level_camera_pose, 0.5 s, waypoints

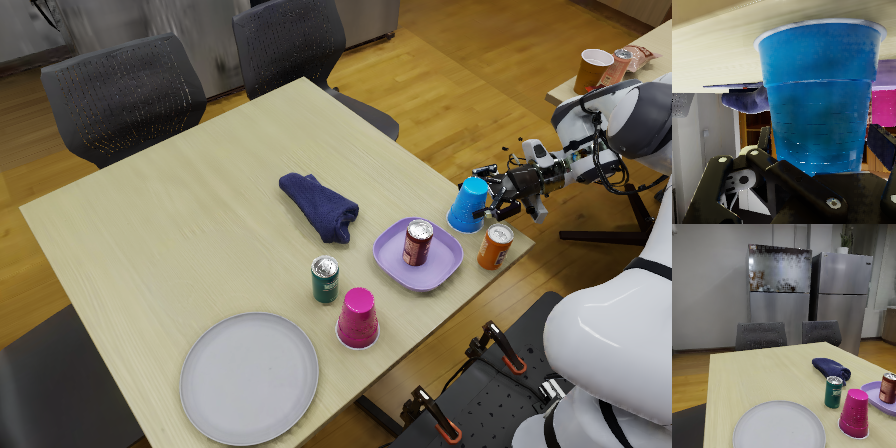R 302 833 765, -94 28 -20, 20 -1 -98, 87. Camera 907, 0 77 64, 100 0 0
R576708441406528480520499402087

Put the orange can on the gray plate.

R585690442406527481520500402088
